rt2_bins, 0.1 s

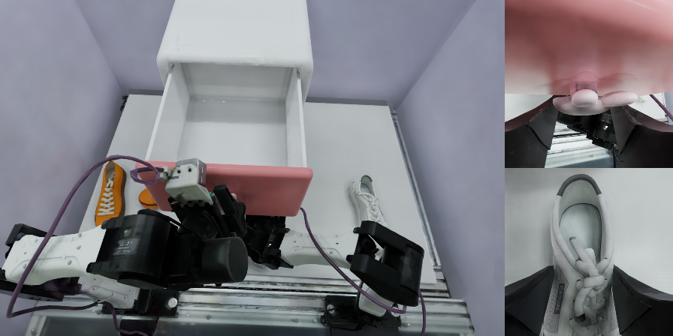R 246 -33 67, 88 -8 -47, -8 -100 3, 61. L 136 61 374, 88 -22 -42, -2 -91 42, 56. Camera -89 15 894, 52 0 -85, 4 -100 2

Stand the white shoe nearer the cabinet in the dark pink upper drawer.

0 128 127 137 129 128 128 200 128 128 128 128 128 128 113
